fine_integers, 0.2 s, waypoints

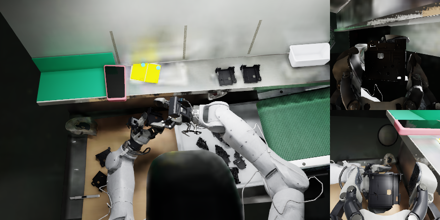R 512 54 351, 18 98 -6, 98 -18 11, 86. L 518 53 290, 52 -65 56, 9 69 72, 79. Camera 7 25 1315, 47 -2 -88, -8 -100 -2
51210,5442,35108,-13469,-12437,-13866,8616,51817,5278,28980,8080,5492,1411,7865

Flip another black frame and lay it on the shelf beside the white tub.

51232,5529,35218,-13399,-12384,-13891,8554,51674,5046,28779,8242,5467,1389,3836
